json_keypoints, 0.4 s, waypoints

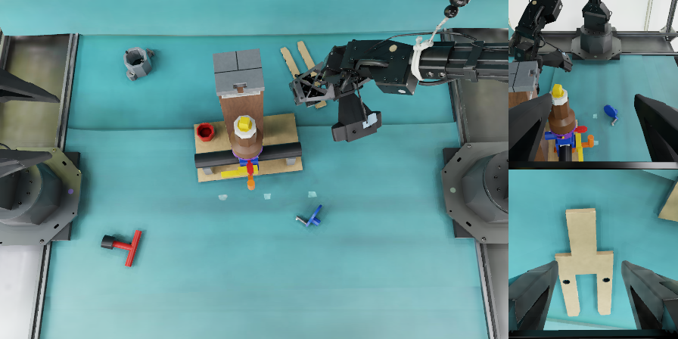R 210 -126 57, 23 11 -97, -34 94 3, 45. L -1 234 402, 0 -99 -15, -100 0 0, 59. Camera -158 -3 784, 26 2 -96, 0 -100 -2
{"right": {"points": [181.7, -139.2, 172.5, 220.7, -156.1, 55.7, 199.0, -95.2, 57.5]}, "left": {"points": [-1.0, 352.8, 419.9, -40.9, 234.2, 401.8, 38.3, 234.1, 401.6]}}

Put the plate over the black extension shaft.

{"right": {"points": [189.1, -141.1, 162.6, 229.5, -159.0, 46.6, 206.1, -100.3, 46.6]}, "left": {"points": [-1.0, 349.0, 420.3, -41.4, 230.2, 403.9, 38.7, 230.1, 403.5]}}
